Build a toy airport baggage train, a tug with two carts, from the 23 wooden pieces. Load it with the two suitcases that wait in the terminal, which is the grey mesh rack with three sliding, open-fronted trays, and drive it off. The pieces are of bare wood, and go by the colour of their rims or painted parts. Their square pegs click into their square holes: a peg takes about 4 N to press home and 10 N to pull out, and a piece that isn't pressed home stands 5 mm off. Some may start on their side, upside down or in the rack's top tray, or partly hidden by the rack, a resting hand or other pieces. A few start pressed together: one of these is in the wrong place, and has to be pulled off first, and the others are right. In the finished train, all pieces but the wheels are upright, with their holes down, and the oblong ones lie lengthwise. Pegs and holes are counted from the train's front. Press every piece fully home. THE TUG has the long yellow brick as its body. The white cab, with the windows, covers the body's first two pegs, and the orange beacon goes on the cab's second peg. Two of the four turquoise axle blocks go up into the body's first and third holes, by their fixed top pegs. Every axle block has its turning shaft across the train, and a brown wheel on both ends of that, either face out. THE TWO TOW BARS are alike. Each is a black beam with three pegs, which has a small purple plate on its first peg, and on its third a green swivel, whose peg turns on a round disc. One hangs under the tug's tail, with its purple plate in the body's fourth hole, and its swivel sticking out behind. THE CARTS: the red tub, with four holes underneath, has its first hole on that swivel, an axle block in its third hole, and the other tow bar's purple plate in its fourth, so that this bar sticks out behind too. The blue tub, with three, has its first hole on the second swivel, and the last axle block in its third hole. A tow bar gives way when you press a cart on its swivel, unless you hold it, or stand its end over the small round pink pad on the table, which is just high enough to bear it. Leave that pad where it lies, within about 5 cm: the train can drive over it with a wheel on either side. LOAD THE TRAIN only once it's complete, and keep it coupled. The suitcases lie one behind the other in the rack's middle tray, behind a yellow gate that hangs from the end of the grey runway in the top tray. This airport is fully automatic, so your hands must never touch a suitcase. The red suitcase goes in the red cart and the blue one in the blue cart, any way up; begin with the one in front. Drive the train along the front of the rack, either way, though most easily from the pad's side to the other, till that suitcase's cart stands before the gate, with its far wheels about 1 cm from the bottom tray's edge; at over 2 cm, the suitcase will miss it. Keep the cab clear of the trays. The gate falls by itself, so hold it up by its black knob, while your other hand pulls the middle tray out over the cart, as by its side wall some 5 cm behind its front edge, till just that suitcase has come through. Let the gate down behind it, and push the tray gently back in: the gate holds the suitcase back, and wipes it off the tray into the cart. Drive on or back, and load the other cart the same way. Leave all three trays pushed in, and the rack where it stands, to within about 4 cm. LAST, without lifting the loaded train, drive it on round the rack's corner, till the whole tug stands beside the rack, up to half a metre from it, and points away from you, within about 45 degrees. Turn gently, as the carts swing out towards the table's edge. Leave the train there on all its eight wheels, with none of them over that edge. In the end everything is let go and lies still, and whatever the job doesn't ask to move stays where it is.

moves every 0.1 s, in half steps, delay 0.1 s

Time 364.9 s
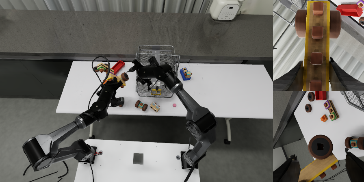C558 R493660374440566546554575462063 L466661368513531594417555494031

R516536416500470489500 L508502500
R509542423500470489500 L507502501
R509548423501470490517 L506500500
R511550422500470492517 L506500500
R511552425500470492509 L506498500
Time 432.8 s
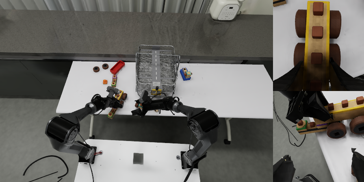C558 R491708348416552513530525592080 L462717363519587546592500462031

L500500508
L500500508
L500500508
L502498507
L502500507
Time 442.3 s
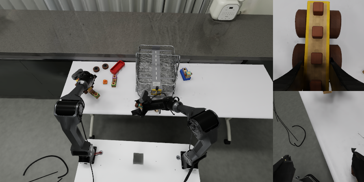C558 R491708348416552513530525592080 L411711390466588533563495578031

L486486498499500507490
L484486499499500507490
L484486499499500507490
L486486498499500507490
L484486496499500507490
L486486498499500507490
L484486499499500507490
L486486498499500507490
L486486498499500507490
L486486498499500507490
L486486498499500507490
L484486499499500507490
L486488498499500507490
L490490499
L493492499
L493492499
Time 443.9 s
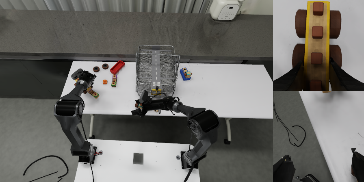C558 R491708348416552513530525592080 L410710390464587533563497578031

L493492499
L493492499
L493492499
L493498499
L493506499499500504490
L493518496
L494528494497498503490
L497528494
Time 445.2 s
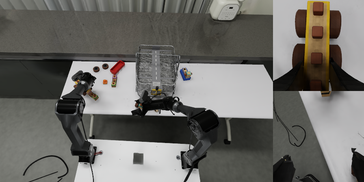C558 R491708348416552513530525592080 L408715389461587530562501579031

L500524497
L500520497
L503516497
L503510497
L503508497
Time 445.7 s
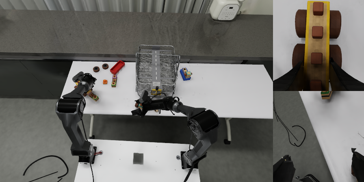C558 R491708348416552513530525592080 L408717389461587530562501578031

L501508499
L501508499
L503508497
L503508497
L503508497
L501508499
L500508497
L503508497
L503506497
L503508497
L501508496
L501508496
L503508497
L501506499
L501506499
L501506499
L501506499
L501506499
L501506499
L503504497
L501504499
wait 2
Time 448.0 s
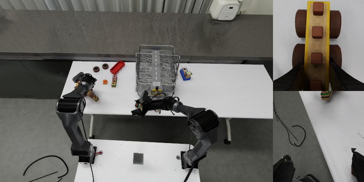C558 R491708348416552513530525592080 L408718388461587530563502578031

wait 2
R523486497498510496500 L500500500499500501516
R545472493494518492500 L500500500499500501516
R568462490494528489500 L499500499500500500511
R580464491494534486500
R573476495494532486500 L501502496
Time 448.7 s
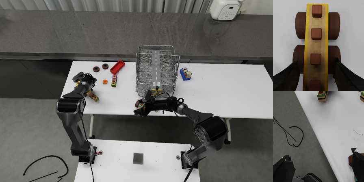C558 R497702346418554520538525589080 L408718389461587530563502578045

R579486498494536486500 L505492491
R586492499493540485500 L511482488
R575498502494534486500 L510480487
R581500505494536486500 L517470483
R588500506495540485500 L522462477
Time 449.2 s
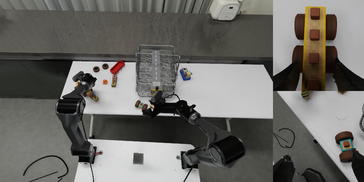C558 R511696343427560532556527578080 L408716389461586532563500577045

R578502508495536485500 L521466478
R582500512495540485500 L528466477496502499500
R591496515497544483500 L535464475496504499500
R580498515500538486500 L533470477496506499500
R582498515500540486500 L550474473496516499500
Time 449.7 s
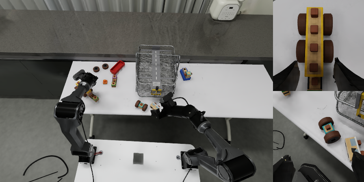C558 R525693339439568542572526564080 L413708386461586533565501576045

R590496516500542483500 L567478470496526499500
R580496521500540486500 L564486470494524497500
R584492522502540486500 L567498467493528499540
R590484525504542484500 L573506464493532499540
R578482528507538487500 L564512467493528499537
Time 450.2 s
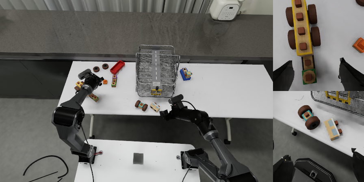C558 R539693335455575547586523546080 L424703382467586539577501564070

R583480529507540487500 L571514471496530499518
R591476529508542486500 L579516473497534497507
R579478531510536487500 L569516474497530497500
R583476529508536486500 L572516474497532497500
R590474528508538483500 L579518473497534497500
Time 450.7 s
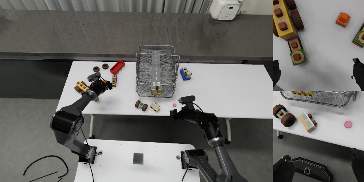C558 R553690333472581552595518525080 L438704377475586544589502546097

R580476529510534484500 L569516477496530499500
R586476529508536483500 L573518476496530499500
R593476527508538483500 L580518471497534497500
R586476529508534483500 L570518473496530496500
R588484529508534483500 L573518473496532496500
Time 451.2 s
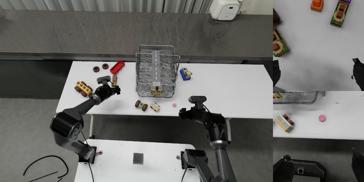C558 R567687331489584552599511503080 L452705373485586549597502526097

R597492526508536480500 L577518471496534499500
R587494528508532480500 L569518474496528499500
R583496526508528480500 L573518473497530497500
R580498526507526481500 L578520470496534496500
R570498528508522483500 L570520473494530497500
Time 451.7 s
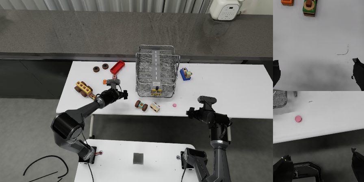C558 R579687329504586550598505483080 L465706369496586551600502504097

R552496530510514484500 L574522471494532497500
R539494532510508487500 L580524468494534497500
R533494535510504487500 L573524473494530497500
R532496536510504487500 L577526474494530497500
R531496535510502487500 L584524473494534497500
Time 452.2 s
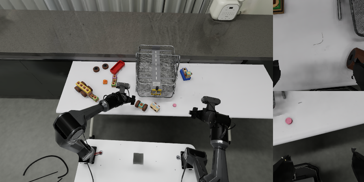C558 R583687328509586549597503477080 L478708364507586550598503482097

R531494535510502487500 L576522476494528497500
R531494535510502487500 L573526476496528496500
R529494536510502487500 L569530477496526496500
R529494536510502487500 L566530480496524496500
R529494536510502487500 L559528482496520496500
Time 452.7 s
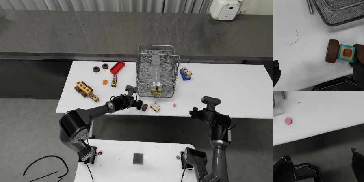C558 R583687328510586549597503476080 L490711360516587547593503463097

R529494536511502488500 L544520486497514494500
R529494536511502488500 L538518486497510494500
R529494536510502487500 L536518488497510494500
R529494536510502487500 L534520488496510496500
R526494536511500488500 L532518489496508496500
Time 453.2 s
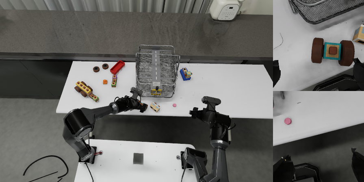C558 R584687328510586549597503476080 L496714358520587545589504454097

R528494535511500488500 L532516489496508493500
R528494535510500487500 L532516489496506493500
R529496536510502487500 L532514489496508493500
R528496538510502487500 L528514488496506493500
R526494536511500488500 L522510491496502493500
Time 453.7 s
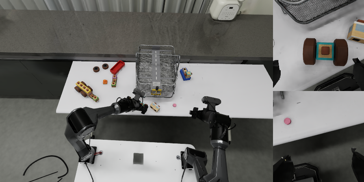C558 R584687328510586549597502476080 L500717357522587543586504448097

R526494536511500488500 L520508494496500493500
R526494536511500488500 L517506494496500493500
R528496538510502487500 L517506494496500493500
R528496538510502487500 L517506494497500494500
R526496536510502490500 L517506494497498494500
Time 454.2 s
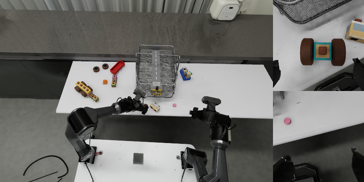C558 R584687328510586549597502476080 L500717357522587543585504448097

R528494535511500488500 L517506494496498493500
R528494535511500488500 L515506495496498493500
R529496536510500487500 L514504497497500494500
R526496536510502487500 L514504497497500494500
R526496536511502488500 L513506495497500494500
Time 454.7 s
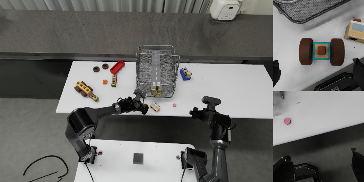C558 R584687328510586549597502476080 L500717356522587543585504448097

R526496536510502490500 L514506497497498494500
R528496538510500487500 L514506497497498494500
R528496538511502488500 L514504497497500494500
R529494536511502488500 L514506494497500494500
R528494535511502488500 L513506495497500494500
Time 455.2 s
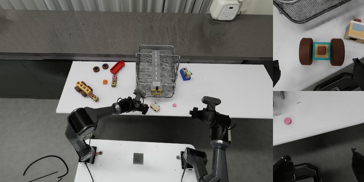C558 R584687328510586549597502476080 L500717356523587543585503448097

R528494538511502488500 L513506495497500494500
R528496538508502488500 L514504497497500494500
R526496536510500490500 L514506497497500494500
R526494536511500488500 L513504495497500494500
R526494536511500488500 L513506495497500494500
R526494536511502488500 L513506495497500494500
R526494536510502487500 L513504495497500494500
R526496536510502487500 L513506495497500494500
R526496536511500488500 L513506495497500494500
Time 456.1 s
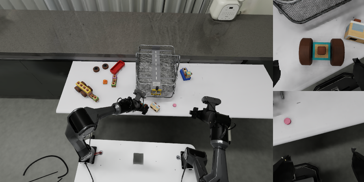C558 R584687328510586549597502476080 L500717356523587543585503448097

R529494536511500488500 L513504495497500494500
R529496536511502488500 L513506495497500494500
R528496538510500487500 L513506495497500494500
R526496536508500488500 L513506495497500494500
R526494536510500490500 L513504495497500494500
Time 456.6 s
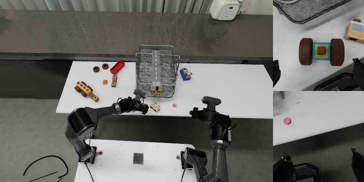C558 R584687328510586549597502476080 L500717357523587543585503448097

R526494536511502488500 L518516498501498490500
R526494536511502488500 L524528501504498487500
R526494536511502488500 L523538502508498486500
R526494536511500488500 L517540505510500487500
R526494536511500488500 L513536504508500488500
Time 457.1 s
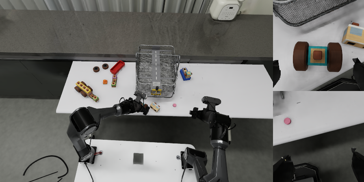C558 R584687328510586549597502476080 L503720358527584547586501449097

R526496536511500488500 L511530503507500490500
R528496538510502487500 L510530504504500493500
R528496538510502487500 L507528507
R526494536510502490500 L504528507501498499500
R526494536511500488500 L499522507
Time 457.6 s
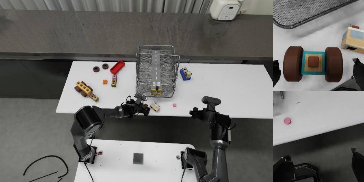C558 R584688328510587549597502476080 L505725359533580551585499447097

R526494536511500488500 L497520509500494500500
R529494536511502488500 L496520510499494501500
R529494536510502487500 L495520511499494501500
R528494538510500487500 L496518516499494501500
R526494536511500488500 L496510516501494501500
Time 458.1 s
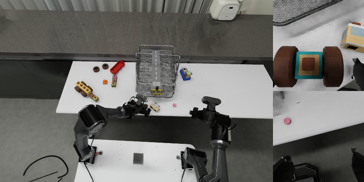C558 R584688328510587549597502476080 L507729360534580550584498446097

R526494536511500488500 L493504513501492501500
R526494536511500488500 L492500512501492501500
R528496538510502487500 L492498512501492501500
R528494538511502488500 L490498510501492501500
R526494536510502490500 L490500510501492501500
R526494536511500488500 L490500510501492501500
R526494536511500488500 L490500510501492501500
